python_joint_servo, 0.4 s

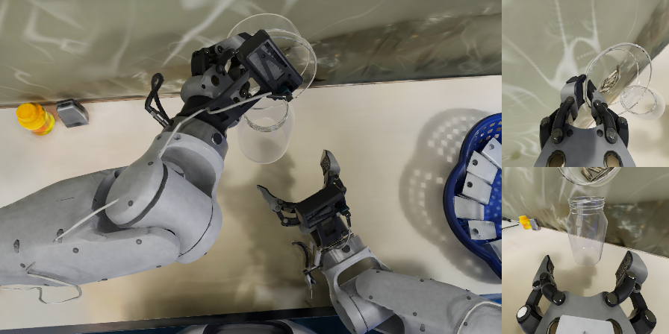R joints -41 -38 -5 -113 -28 39 -31, 421 -60 95, 87 50 0, 50 -87 0, 120. L joints 18 -57 -20 -118 76 22 -65, 528 22 296, 93 -28 -25, -38 -63 -68, 2. Camera 233 3 797, 25 0 -97, 1 -100 0
right.servo_j([-0.708, -0.665, -0.088, -1.975, -0.488, 0.689, -0.545])
right.gripper.move(0.120)
left.servo_j([0.310, -0.987, -0.354, -2.066, 1.326, 0.380, -1.132])
left.gripper.move(0.002)

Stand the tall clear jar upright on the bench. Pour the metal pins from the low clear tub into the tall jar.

right.servo_j([-0.711, -0.665, -0.081, -1.975, -0.492, 0.689, -0.544])
right.gripper.move(0.121)
left.servo_j([0.312, -0.987, -0.352, -2.066, 1.328, 0.381, -1.131])
left.gripper.move(0.000)
